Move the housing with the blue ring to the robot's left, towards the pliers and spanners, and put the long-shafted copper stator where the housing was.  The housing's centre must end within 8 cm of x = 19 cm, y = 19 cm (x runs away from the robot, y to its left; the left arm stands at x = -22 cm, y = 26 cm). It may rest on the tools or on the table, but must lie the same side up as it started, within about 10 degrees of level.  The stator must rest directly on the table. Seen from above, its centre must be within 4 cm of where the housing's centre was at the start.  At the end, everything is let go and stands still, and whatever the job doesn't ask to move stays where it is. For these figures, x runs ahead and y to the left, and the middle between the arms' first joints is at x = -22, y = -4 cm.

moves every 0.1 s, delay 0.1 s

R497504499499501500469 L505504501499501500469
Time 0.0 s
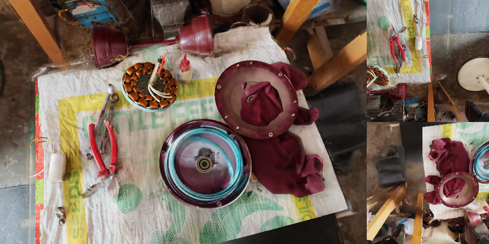C570 R600582297492588546401497487087 L423580276494588547401499489088

R494508497498502501469 L510508503498502500469
R484519493496505502469 L525520507495506499469
R476529489494507504490 L538532511492509498490
R463544484491511506480 L557548517488514498479
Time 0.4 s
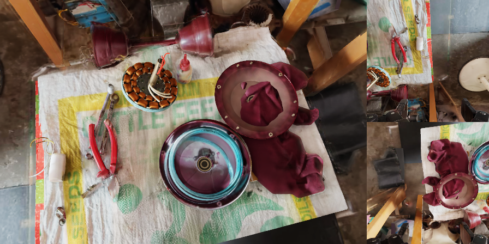C570 R597584296492589544401496489060 L427583277496589545400500492064

R453556479489515507500 L571559521486517497493
R444567475486518509500 L582568524484520497500
R439574473485519509500 L589573525482521497500
R435578471484520510500 L593576526481522496500
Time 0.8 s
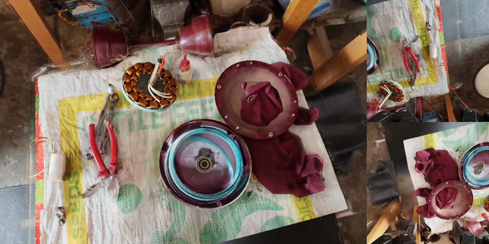C570 R586598291491593536401489502056 L443597283504594534400502506057

R433580470483521510500 L594578526481522496500
R432581469483521510500 L595579526481523496500
R432582469483521510500 L595579526481523496500
R432583469483521510500 L595579526481523496500
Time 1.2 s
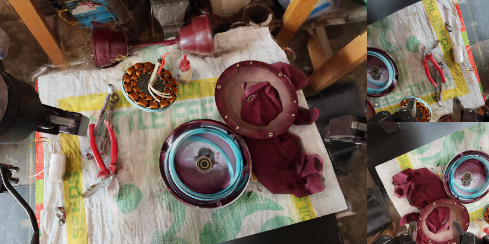C570 R570617283488596525404483521056 L466616290512598517403508523057

R433584469483521510500 L596578526481523496500
R439586474485518508500 L591582523482521497500
R445588479487516507500 L586587520484520497500
R456583486491511505500 L569587513488515498500
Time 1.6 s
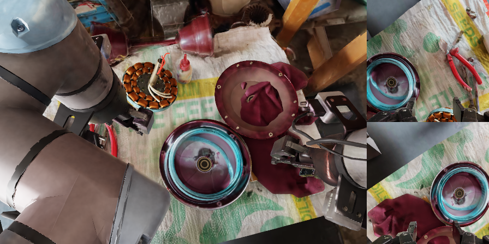C570 R556635277484598515409480537056 L485632296517599502408515537057

R466577492494508503500 L554585507491511498500
R477561496496504502500 L537570503495507499500
R485547498498502501500 L523557499497504499500
R492530499 L513538498
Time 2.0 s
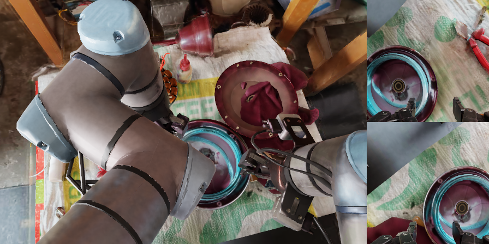C570 R547653275482598511413479545056 L500652299518598492413520545057

R495518499 L507523498
R498509500 L503513498
R499505500 L502507499
R499502500 L501504499
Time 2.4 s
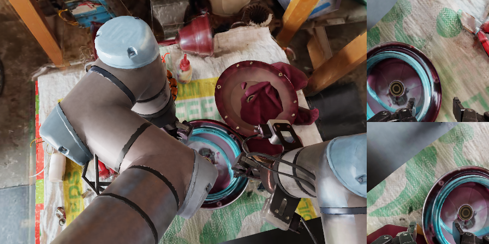C570 R546659275482598510414479546056 L502658298519598491414521546057

L501502500
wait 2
R499506500 L501507499
R499511500 L503512498
R498521500 L505521496
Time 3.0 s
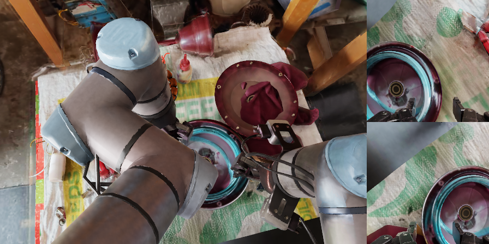C570 R546659275482598510414479546056 L502659298519598490414521546057

R497529500 L506530494
R496532501 L507533494
R495533501 L506533495
R496529501 L505529496
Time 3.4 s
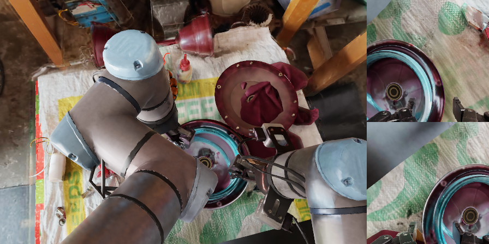C570 R545665275482598510414479546056 L504665297519598490414521546057

R496525501 L505526496
R497518501500500500460 L503518497500500500460
R498511501500500500460 L502512498500500500460
R499506500500500500460 L501507499500500500460
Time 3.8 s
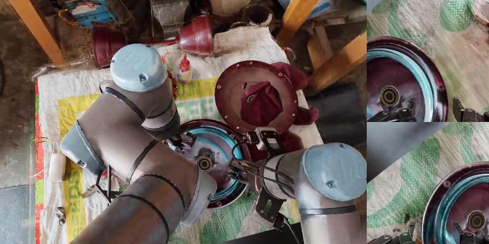C570 R544671275482598510414479546056 L505671297519598491414521546057

R500503500 L500504499
R500502500500500500460 L500503499499500500460
R500501500500500500464 L500502499499500500464
R500501500500500500464 L500501499499500500464
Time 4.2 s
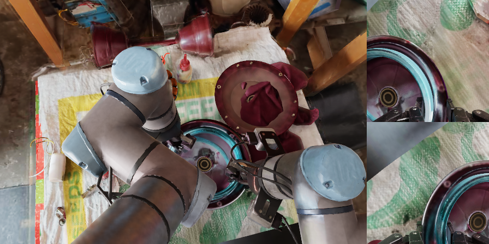C570 R544672276482598510414479546036 L505672296519598491414521546036

R500501499499500500464 L500501499499500501464
hold
hold
hold
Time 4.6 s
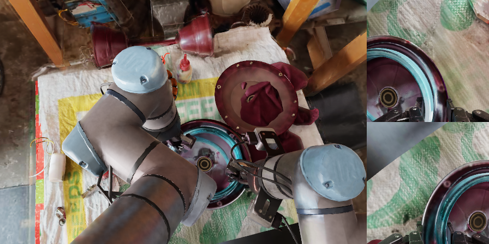C570 R544672276482598510414479546036 L505672296518598490414521546036

hold
R496500496 L496500497
R493498494 L493499494
R484492491 L484492492
R476485489 L476485489
